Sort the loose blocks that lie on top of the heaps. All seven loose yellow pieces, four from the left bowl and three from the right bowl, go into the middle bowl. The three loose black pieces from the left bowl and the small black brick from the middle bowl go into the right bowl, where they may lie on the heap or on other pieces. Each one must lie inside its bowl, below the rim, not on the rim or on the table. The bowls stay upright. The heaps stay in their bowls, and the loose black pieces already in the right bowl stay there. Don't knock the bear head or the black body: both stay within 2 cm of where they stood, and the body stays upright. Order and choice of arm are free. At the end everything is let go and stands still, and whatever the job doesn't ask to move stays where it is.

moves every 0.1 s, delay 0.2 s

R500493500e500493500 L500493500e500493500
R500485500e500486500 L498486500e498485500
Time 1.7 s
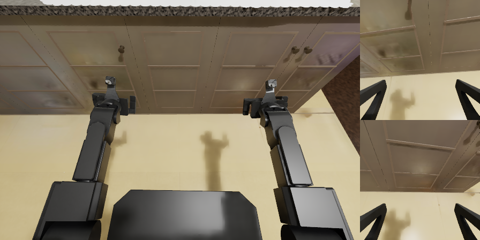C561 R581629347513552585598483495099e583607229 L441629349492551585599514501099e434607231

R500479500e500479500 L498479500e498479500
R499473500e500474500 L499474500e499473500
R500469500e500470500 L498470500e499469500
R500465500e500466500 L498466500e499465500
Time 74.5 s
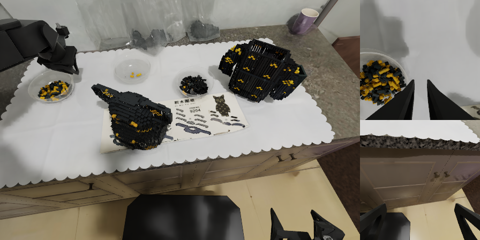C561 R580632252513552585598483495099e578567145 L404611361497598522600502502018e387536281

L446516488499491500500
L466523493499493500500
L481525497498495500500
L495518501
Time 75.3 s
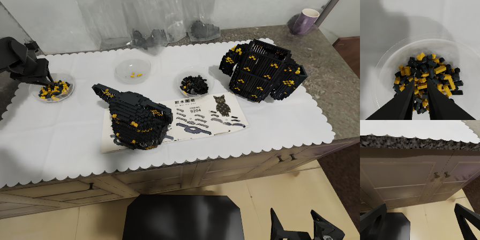C561 R580632252513552585598483495099e578567145 L380621357496598520599500517018e385539278

L498501498
L498501498
L499501498
L499500498
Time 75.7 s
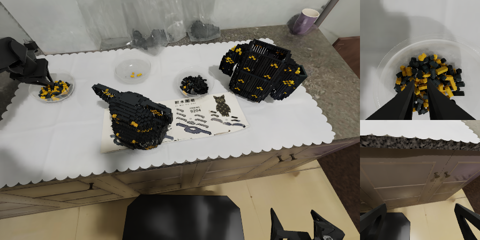C561 R580632252513552585598483495099e578567145 L379622357496598520598500517018e386539278

L499500498
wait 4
L500502500
L499504500
L499507500
L498509501
L500508502
L502506503
L501503502
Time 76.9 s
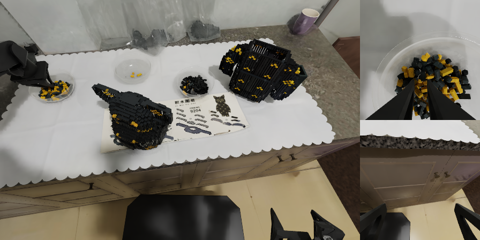C561 R580632252513552585598483495099e578567145 L378624357496598519598500517018e386540278

hold
hold
hold
hold
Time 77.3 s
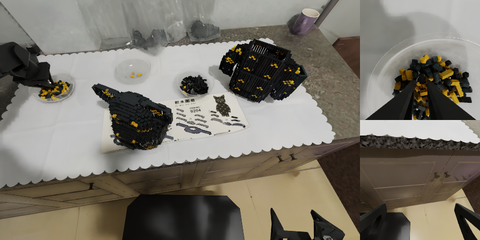C561 R580632252513552585598483495099e578567145 L378625357496598520598500518018e387541279

L502502501
L503502502
L502502501
hold
hold
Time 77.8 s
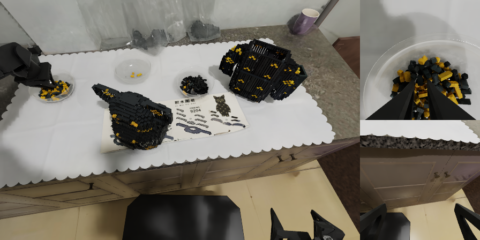C561 R580632252513552585598483495099e578567145 L379625358496598520598500518018e387541279

hold
L499500500501500501488
L500500500500500501488
hold
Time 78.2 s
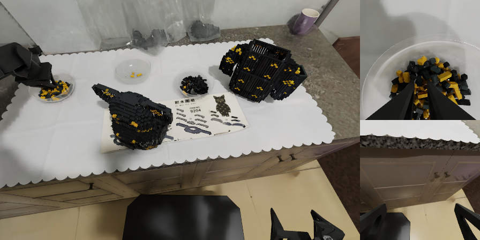C561 R580632252513552585598483495099e578567145 L379626358496598520598500518011e387541280

hold
hold
hold
hold
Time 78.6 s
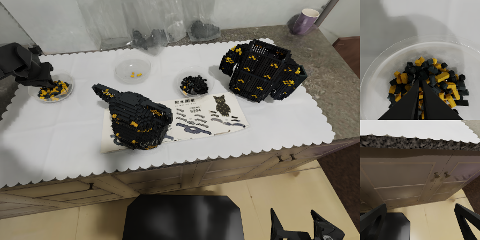C561 R580632252513552585598483495099e578567145 L379626358496598520598500518005e387541279

hold
L500492498
L501485497
L507471497501505500500
L508459496502508500500
L525456501503512501500
L545461506504515502500
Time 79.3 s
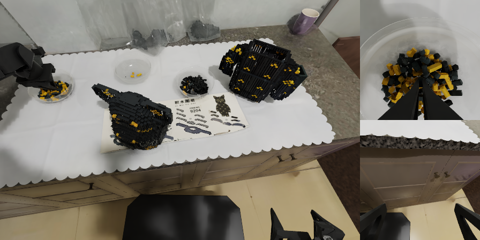C561 R580632252513552585598483495099e578567145 L383622353497599516599501512005e385539277

L565477506502520501500
L572486507502523501500
L570489508502523501500
L569488508502524501500
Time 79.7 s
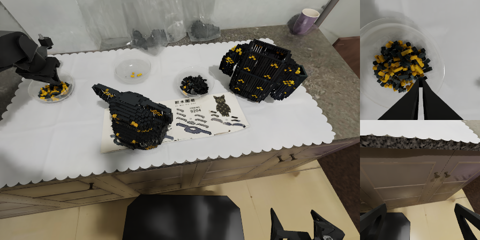C561 R580632252513552585598483495099e578567145 L396614352496599517600505494005e382535275

L565487509502524502500
L564487508502524502500
L564488508502524502500
L563488507501525502500
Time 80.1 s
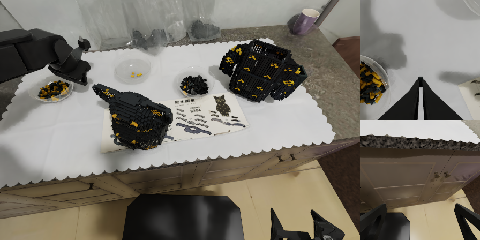C561 R580632252513552585598483495099e578567145 L421614352497599516593508464005e387536281

L561488508501525502500
L559487509502524502500
L559488508502524502500
L559488508502524502500
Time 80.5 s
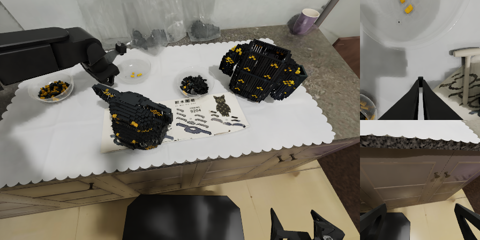C561 R580632252513552585598483495099e578567145 L444615351499599514575511434005e396536290

L559488508501524502500
L558487509501523502500
L556488512502521503500
L556489512502521503500
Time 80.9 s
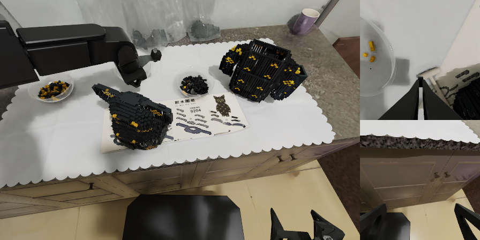C561 R580632252513552585598483495099e578567145 L471614349501599512542510410005e411537302

L558489512502520503500
L559489512503519502500
L557490513503517502500
L556493513502515502500
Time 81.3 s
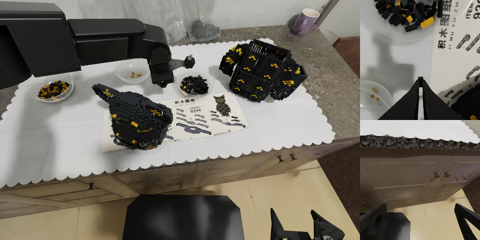C561 R580632252513552585598483495099e578567145 L494614349500599511512511401005e430536310

L542505515502512502500
L530516516502509501500
L510522515502504501500
L500523513501501501500
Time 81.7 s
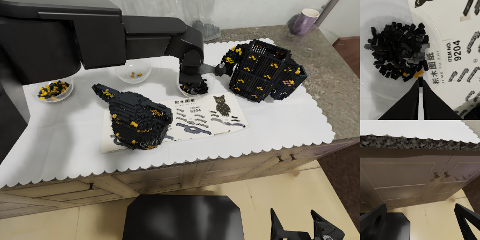C561 R580632252513552585598483495099e578567145 L515617350501599512489512401005e448537315

L497519505
L496511505
L503501504
L504498503
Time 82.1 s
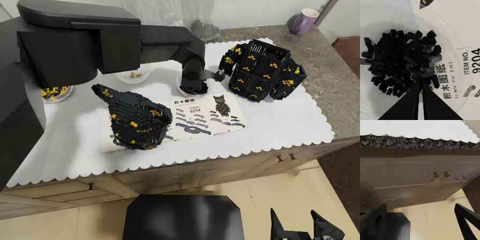C561 R580632252513552585598483495099e578567145 L513625353499599512488512401005e454539315

L501498503
L500498502
L501498502
L500498502
L500498502
L500499502
L500499502
hold
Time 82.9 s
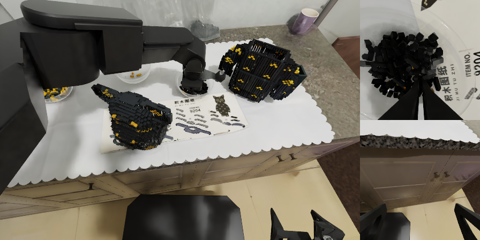C561 R580632252513552585598483495099e578567145 L514625353499599512488512401005e455540315

hold
hold
hold
L501494499500501500512
L501489499500503501512
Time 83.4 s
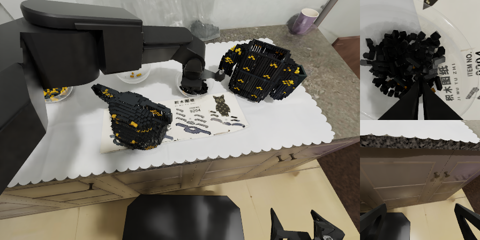C561 R580632252513552585598483495099e578567145 L513625353500599513488512401005e455540315

L500485500499511502508
L500484500498517503500
L497480510500523505500
L494480515499528506500
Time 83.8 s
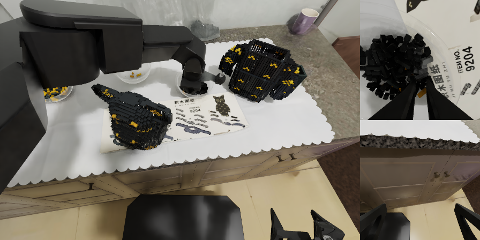C561 R580632252513552585598483495099e578567145 L514624350499600507474507404015e457538315

L491485517498527507500
L491488519499526507500
L492490516499522505500
L493490514499519504500
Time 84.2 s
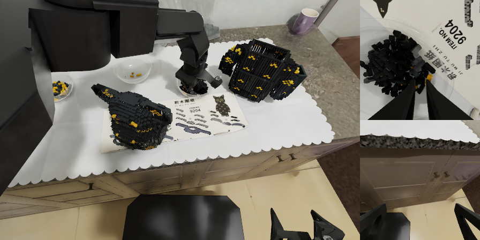C561 R580632252513552585598483495099e578567145 L511621353495600505439501421015e465532316

L493496512501513504500
L494502509501507503500
L497504506501503502500
L496503505
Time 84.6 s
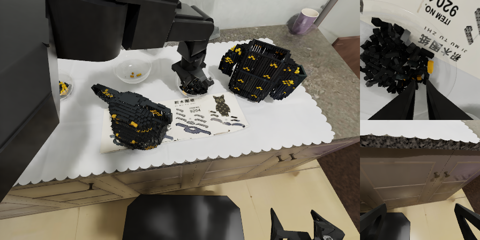C561 R580632252513552585598483495099e578567145 L509622356492600503421495439015e473528315

L499499503e497504500
Le496503500
L503501498
L499502498
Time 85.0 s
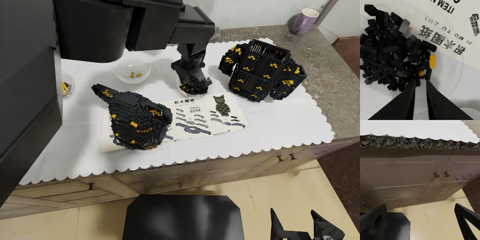C561 R580632252513552585598483495099e578567145 L508621359490599506420496440015e475528315

L498501499
L498501499
hold
L499501499
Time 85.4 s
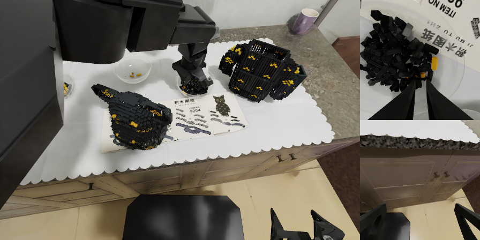C561 R580632252513552585598483495099e578567145 L509622358490599506421496439015e475528315

L498502500
L497503500
L497506499
L497508500
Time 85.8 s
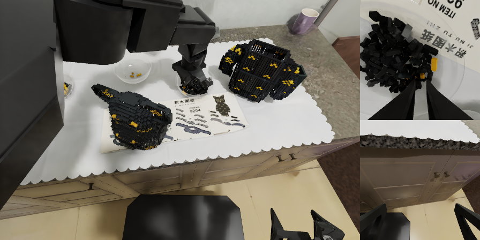C561 R580632252513552585598483495099e578567145 L509622358490599505421495439015e475529315

L496510501
L496507502
L496504503
L497501503
